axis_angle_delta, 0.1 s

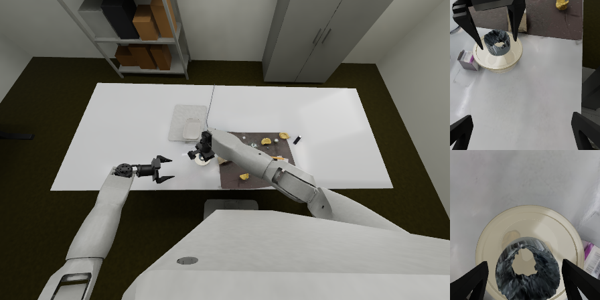R 425 197 60, -20 28 -94, 82 57 -1, 67. L 327 356 135, 21 -79 -58, -96 -27 1, 89. Base. Head 0 69. Camera 159 62 894, 35 0 -94, 2 -100 0

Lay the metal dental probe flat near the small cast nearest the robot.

right position: -0.3 0.1 0.5; rotation: -0.59 0.50 0.63 0.2; gripper: 6.8
left position: 0.0 0.0 0.0; rotation: 0.13 0.75 0.65 0.1; gripper: 9.0
base: 0.0 0.0 0.0
